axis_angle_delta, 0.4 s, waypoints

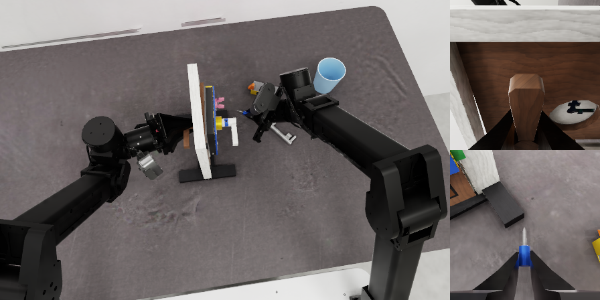R 508 -119 42, 40 59 -71, 82 -57 -1, 10. L 434 31 172, 20 -98 -1, 0 1 -100, 17. Camera 149 -6 747, 35 -4 -94, -14 -99 -1

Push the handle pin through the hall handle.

right position: -0.2 -0.3 6.5; rotation: 0.38 0.67 -0.63 41.8; gripper: 0.0
left position: 0.0 0.0 0.0; gripper: 0.0
